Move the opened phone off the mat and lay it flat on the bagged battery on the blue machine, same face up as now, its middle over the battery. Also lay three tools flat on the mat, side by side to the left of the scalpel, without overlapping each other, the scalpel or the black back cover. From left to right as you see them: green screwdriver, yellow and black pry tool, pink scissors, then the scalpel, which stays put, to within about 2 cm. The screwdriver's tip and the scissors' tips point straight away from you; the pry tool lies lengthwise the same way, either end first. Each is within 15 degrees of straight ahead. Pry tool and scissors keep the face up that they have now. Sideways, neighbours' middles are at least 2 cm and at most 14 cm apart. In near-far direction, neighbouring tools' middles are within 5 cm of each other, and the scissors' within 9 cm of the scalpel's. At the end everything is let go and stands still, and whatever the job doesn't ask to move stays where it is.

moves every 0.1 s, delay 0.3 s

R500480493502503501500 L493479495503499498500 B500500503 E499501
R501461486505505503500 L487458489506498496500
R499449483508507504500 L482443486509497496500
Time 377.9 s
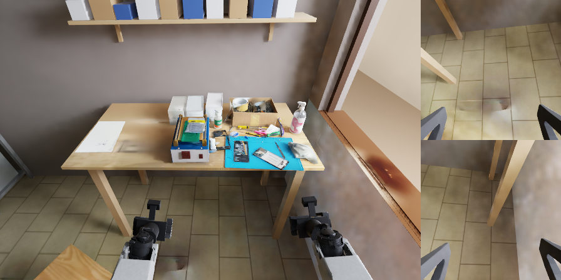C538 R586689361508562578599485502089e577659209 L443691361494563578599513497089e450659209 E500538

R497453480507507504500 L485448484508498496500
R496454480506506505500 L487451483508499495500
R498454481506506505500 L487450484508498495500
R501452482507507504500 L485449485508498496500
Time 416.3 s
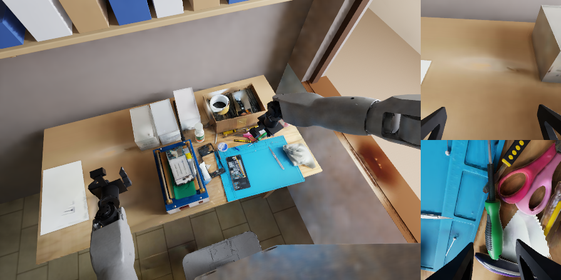C563 R561720371499600501445499583042e619600305 L396699314465545582592499540089e466648176 E482562

R499503498
R497506496499499499500
R497509496
R498510496
R500511498
R501511499e494510495
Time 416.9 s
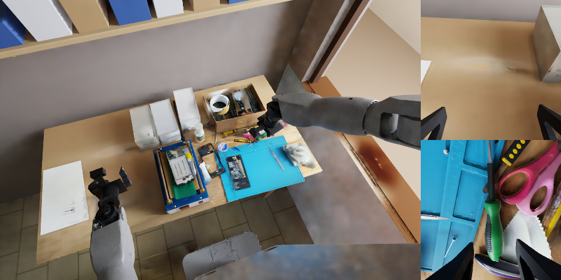C563 R560721370500600501444499583042e618601305 L396699314465545582592499540089e466648176 E482562

R500509499e495509495
R500509495
R500504497499500500467
R500501499500500500467
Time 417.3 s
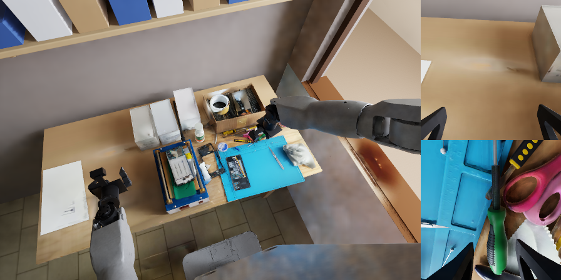C563 R561726370500600501444500583042e616604304 L396699314465545582592499540089e466648176 E482562

R500499500500500500481
R500499500500500500489
R499499500500500501489
R500499500500500501489
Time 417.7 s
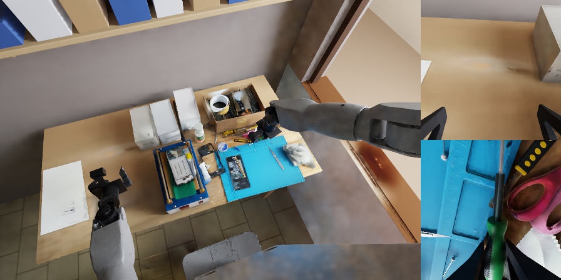C563 R561727369501600500444501583021e615605303 L396699314465545582592499540089e466648176 E482562

R501489499
R501479499
R501467497500507500490
R504460498501515499490
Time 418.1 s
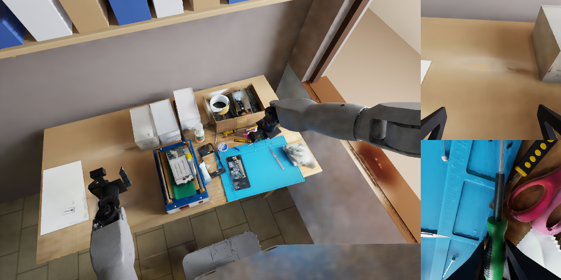C563 R560727368500600500444501583021e616604303 L396699314465545582592499540089e466648176 E482562

R501470492501518500490
R498485487501518501490
R496496481500519500490
R494502475499519500490
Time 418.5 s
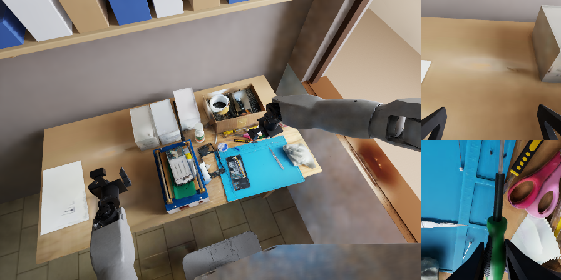C563 R560714366501600500458500591021e623601302 L396699314465545582592499540089e466648176 E482562

R493503473498518500490
R494502475499518500490
R494500479500519501490e507513482
R496500479500519501490e507514480
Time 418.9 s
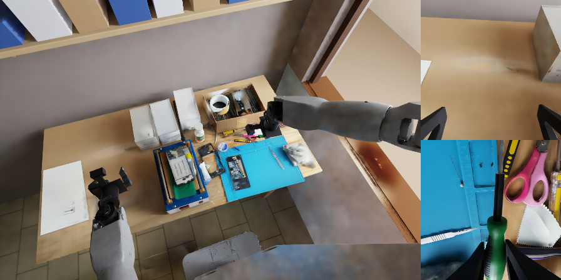C563 R558714359502600500485501599021e627602298 L396699314465545582592499540089e466648176 E482562

R497502476499519500490
R497504473498519499490
R495505472498519500490
R494505471498519500490
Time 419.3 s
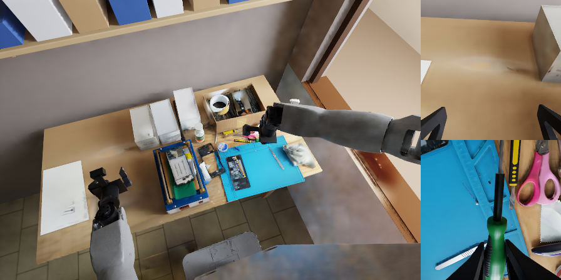C563 R555711354500600501514499599021e629606293 L396699314465545582592499540089e466648176 E482562

R493495481500522500490e503458535
R493485492503528499490e504463529
R498485490503532498490e506473518
R500492477501534497490e508486505
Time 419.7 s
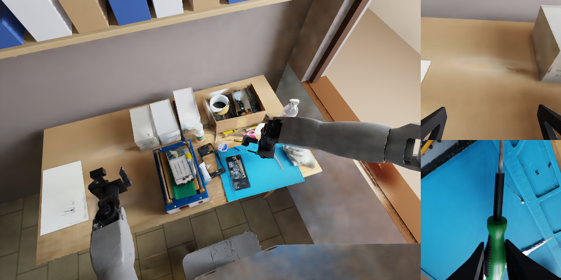C563 R552718339500600496530504595021e630606292 L396699314465545582592499540089e466648176 E482562

R499496467499535497490e508496496
R499501459497535497490
R498500460497534497490
R498502456496533498490e506503491
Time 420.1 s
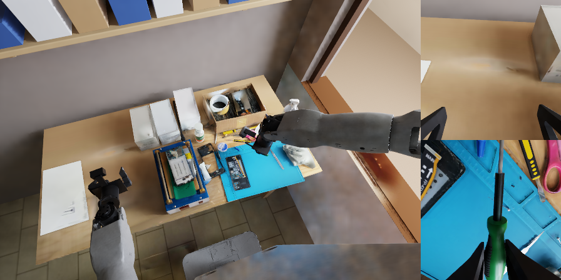C563 R549713342498600502554500584021e631601296 L396699314465545582592499540089e466648176 E482562

R497504455496531498490e505497498
R496500465498529498490e503496500
R493501480500526499490
R492506486500519501490
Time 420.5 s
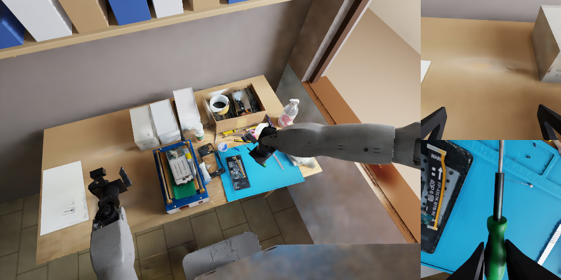C563 R549716327500600498580501561021e632604291 L396699314465545582592499540089e466648176 E482562

R496508491500510500490
R500513490499503499490
R500514495
R500513499e494500505
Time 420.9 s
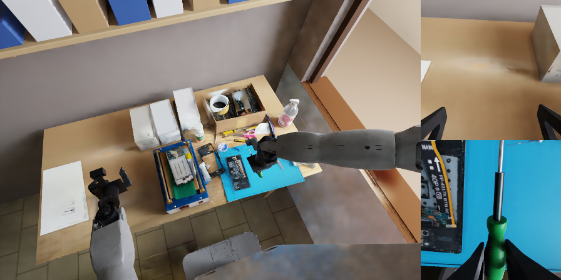C563 R546716323500600500594500535021e632605291 L396699314465545582592499540089e466648176 E482562

R499510500e494498507
R499506502
R496501507
R497502505
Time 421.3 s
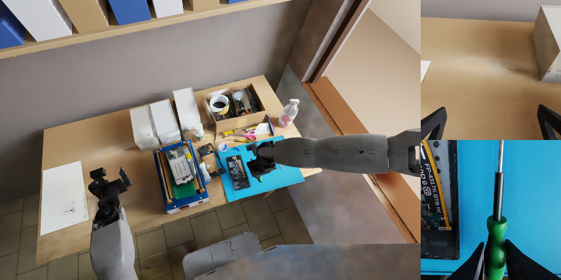C563 R548723318502600498593498536021e631607290 L396699314465545582592499540089e466648176 E482562

R498505502
R499506501
R499504500
hold
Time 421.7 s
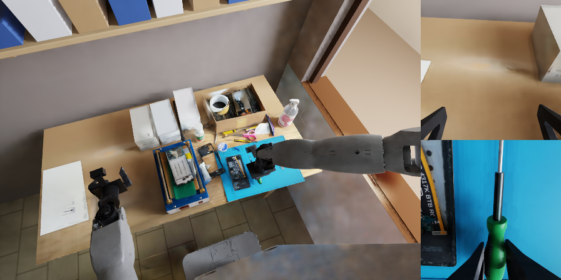C563 R547725320501600499594499535021e629608291 L396699314465545582592499540089e466648176 E482562

Re499496504
Re499496504
R499499502
R499498503
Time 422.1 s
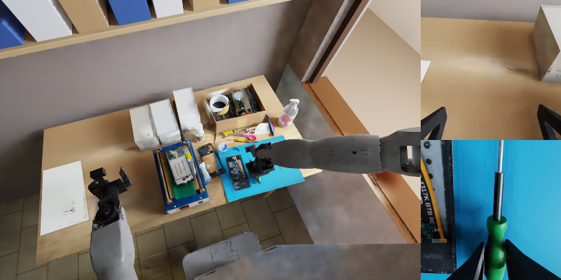C563 R546726321501600499594499534021e628608291 L396699314465545582592499540089e466648176 E482562

R499498501
hold
hold
hold
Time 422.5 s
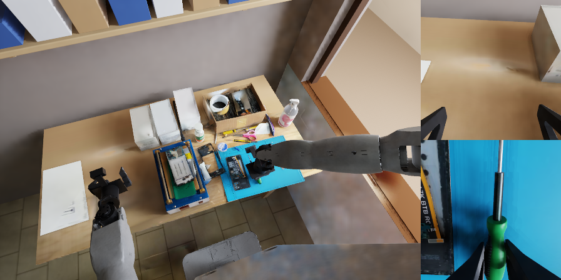C563 R547726320502600499594499535021e628608292 L396699314465545582592499540089e466648176 E482562

hold
hold
hold
R500499500500501500515
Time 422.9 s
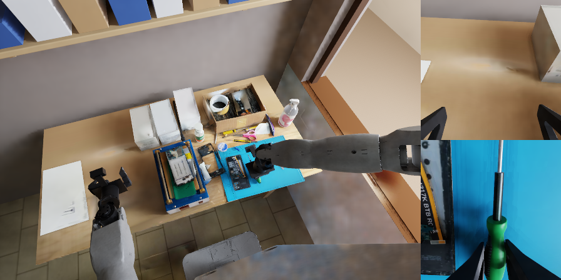C563 R546726321501600499594499535021e628608292 L396699314465545582592499540089e466648176 E482562

R500499500500501500515
R501499500500500500512
hold
hold
hold
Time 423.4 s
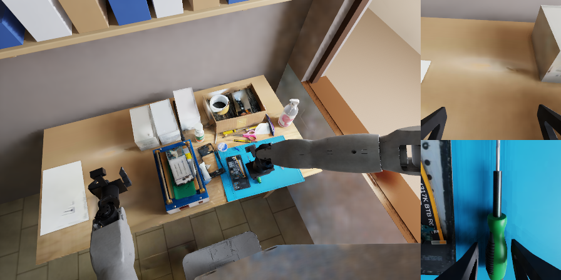C563 R546726321501600499594499534034e628608292 L396699314465545582592499540089e466648176 E482562

hold
R500487499
R500475500
R499468506500494500490
R500467517501489500490
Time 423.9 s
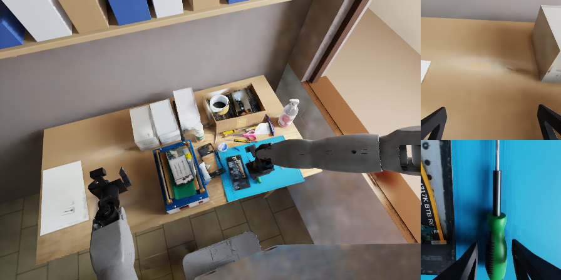C563 R546725320501600499594500534034e629607292 L396699314465545582592499540089e466648176 E482562

R496478525502485500494
R495491527501482500500
R494498526501481500500
R492501524501481500500
